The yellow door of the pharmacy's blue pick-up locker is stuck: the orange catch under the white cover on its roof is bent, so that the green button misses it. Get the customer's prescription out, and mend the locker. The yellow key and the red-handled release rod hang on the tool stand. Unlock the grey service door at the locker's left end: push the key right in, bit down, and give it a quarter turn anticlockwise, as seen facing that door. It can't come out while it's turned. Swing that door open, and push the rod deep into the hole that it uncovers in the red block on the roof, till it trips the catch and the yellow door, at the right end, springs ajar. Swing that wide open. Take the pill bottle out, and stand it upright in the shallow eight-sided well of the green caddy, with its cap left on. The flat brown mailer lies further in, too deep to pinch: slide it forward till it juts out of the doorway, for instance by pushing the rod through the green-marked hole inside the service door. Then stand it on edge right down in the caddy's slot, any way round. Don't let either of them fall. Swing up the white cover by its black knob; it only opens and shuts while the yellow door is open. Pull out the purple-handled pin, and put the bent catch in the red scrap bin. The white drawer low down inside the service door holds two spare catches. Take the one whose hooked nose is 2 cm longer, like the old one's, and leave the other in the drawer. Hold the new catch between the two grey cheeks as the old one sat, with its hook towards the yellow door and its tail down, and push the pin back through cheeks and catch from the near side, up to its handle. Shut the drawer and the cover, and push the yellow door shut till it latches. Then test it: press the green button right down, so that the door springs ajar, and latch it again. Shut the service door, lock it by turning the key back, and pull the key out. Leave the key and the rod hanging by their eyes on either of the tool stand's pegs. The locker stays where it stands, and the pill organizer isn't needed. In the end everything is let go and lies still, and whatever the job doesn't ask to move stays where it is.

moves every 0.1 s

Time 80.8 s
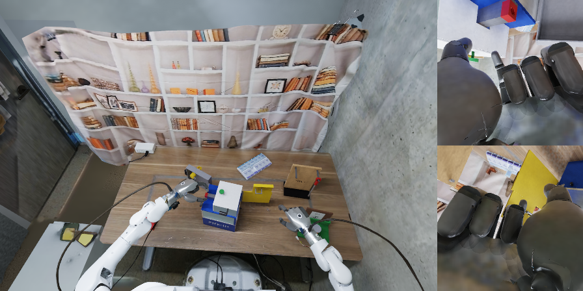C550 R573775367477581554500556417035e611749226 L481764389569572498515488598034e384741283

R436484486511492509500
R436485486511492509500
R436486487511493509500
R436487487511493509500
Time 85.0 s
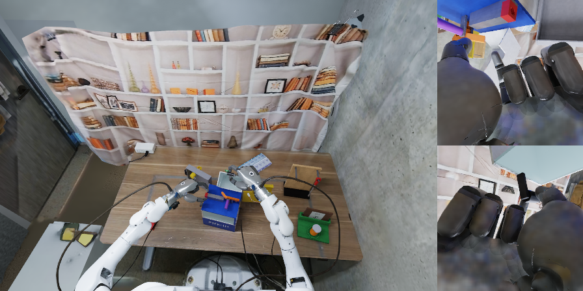C550 R512737403445565552495560420014e582776283 L481764389569572498515488598034e384741283

R511504550490500499490
R509507540492500499490e505483535
R507508531493500499490e505485526
R505509523495500499490
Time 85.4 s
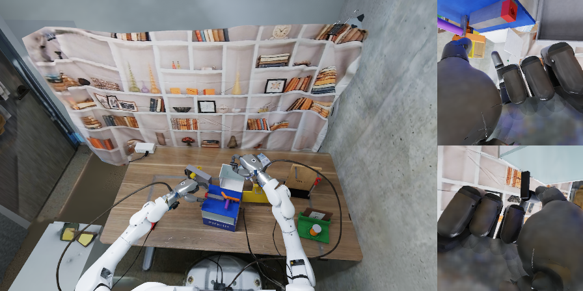C550 R516738419445571544495550414014e583770298 L481764389569572498515488598034e384741283

R504508519496500499490
R502505510498500499527
R500503503499500500527
R500502500500500500518
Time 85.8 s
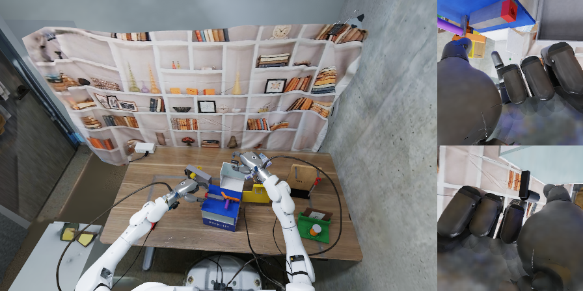C550 R517740423445572542495547412035e583768301 L481764389569572498515488598034e384741283

hold
hold
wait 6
R509489491501499498500
R517478483502498495500
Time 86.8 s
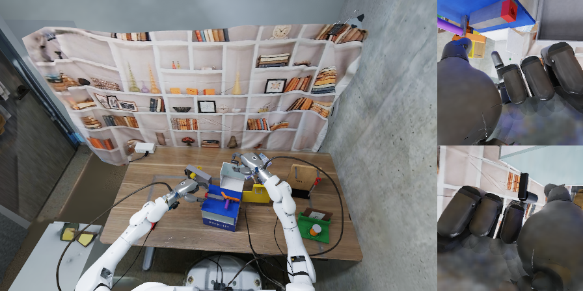C550 R518740422446573541496547412036e584768301 L481764389569572498515488598034e384741283

R515478478508495488500
R508486477512492482500
R500498472515490477500
R497503469517489475500
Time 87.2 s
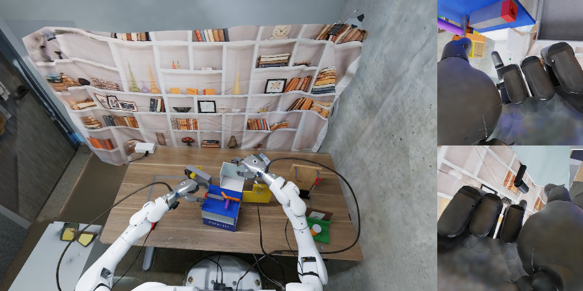C550 R522736411463579549522558422036e595763299 L481764389569572498515488598034e384741283

R492509467518488474500
R490515467517489474500
R488519466517488474500
R487521465517487474500
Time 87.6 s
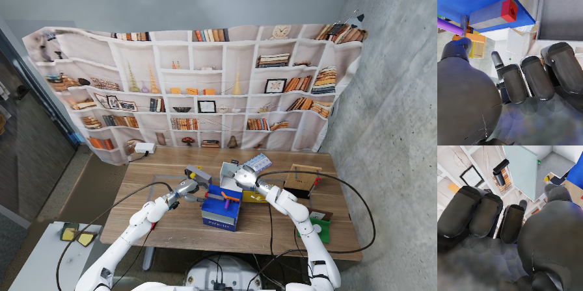C550 R518742398484576563556559442036e604758296 L481764389569572498515488598034e384741283

R487523466517487473500
R487524466516487473500
R487527466515487473500
R488529466515487473500
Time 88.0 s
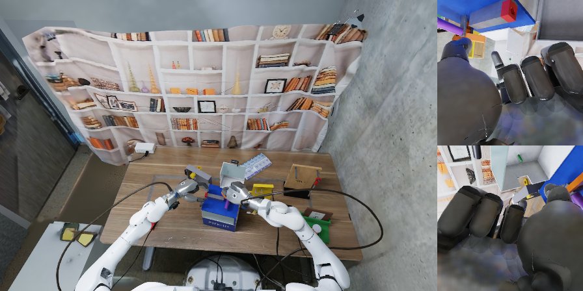C550 R514752388500566575582544463036e609755294 L481764389569572498515488598034e384741283

R487535465514486474500e509490500
R485539464512486474500e504493503
R486538468508489478500
R485534472505491484500
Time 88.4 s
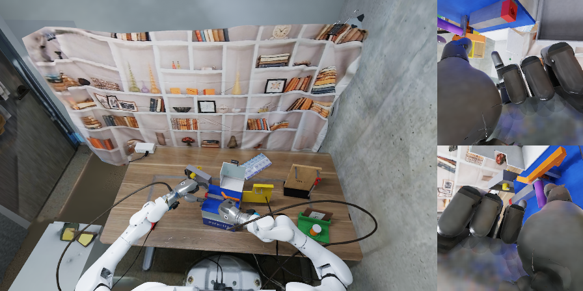C550 R510767376508552585597514482036e611752295 L481764389569572498515488598034e384741283

R490519484503495492500
R493506491
R498498499
R499498499
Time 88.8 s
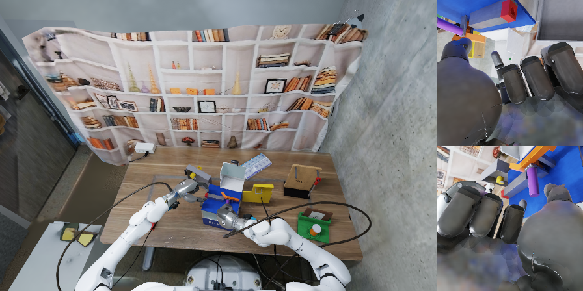C550 R508772372508549587599507487036e610753295 L481764389569572498515488598034e384741283

R499498499
R499498500
R499498500
hold
R499503509
R499508517
R501511520
R501512517
